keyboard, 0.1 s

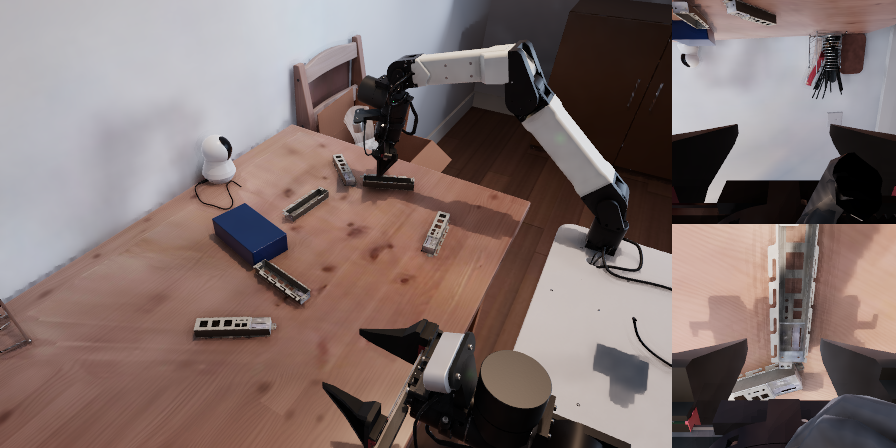R 110 577 950, -16 99 1, -11 -1 -99, 58. L 17 458 312, -86 6 50, -50 -5 -86, 88. Camera 628, 0 62 78, 100 0 0

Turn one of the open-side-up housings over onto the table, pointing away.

R> d1 f3 s2 L> r1 w3 l2 x36
